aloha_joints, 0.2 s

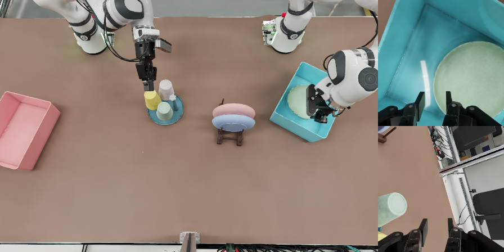R joints 20 -8 34 -146 -103 137 65, 422 -153 252, 90 7 -43, 44 -26 86, 32. L joints -18 7 19 -138 -1 140 99, 460 565 95, -12 4 -99, -99 11 12, 32. Camera 866 22 1032, -34 -2 -94, -1 100 -2
[-0.306, 0.126, 0.337, -2.416, -0.018, 2.445, 1.734, 0.37, 0.351, -0.133, 0.594, -2.543, -1.800, 2.397, 1.142, 0.37]

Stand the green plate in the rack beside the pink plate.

[-0.287, 0.205, 0.329, -2.352, -0.061, 2.406, 1.787, 0.37, 0.351, -0.133, 0.594, -2.543, -1.800, 2.397, 1.142, 0.37]
